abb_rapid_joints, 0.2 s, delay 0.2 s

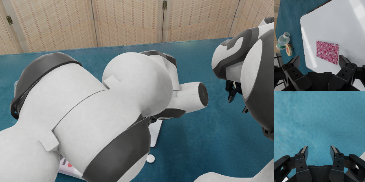R joints -41 -4 19 -147 2 143 -15, 413 -413 146, 0 1 -100, -81 -59 0, 49. L joints -69 37 23 -113 38 122 -91, 474 -41 61, 35 65 -67, -33 -59 -74, 85. Camera -102 -31 875, 63 -5 -77, -8 -100 0
T_ROB_R: MoveAbsJ [-40.7,-3.7,19.3,-147.2,2.3,143.4,-14.7], vmax, fine, tool0;
T_ROB_R: g_MoveTo 48.7;
T_ROB_L: MoveAbsJ [-68.6,36.5,23.0,-112.6,37.7,122.4,-91.2], vmax, fine, tool0;
T_ROB_L: g_MoveTo 84.9;

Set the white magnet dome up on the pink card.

T_ROB_L: MoveAbsJ [-69.0,36.4,21.7,-110.7,36.7,119.4,-91.2], vmax, fine, tool0;
T_ROB_L: g_MoveTo 85.0;
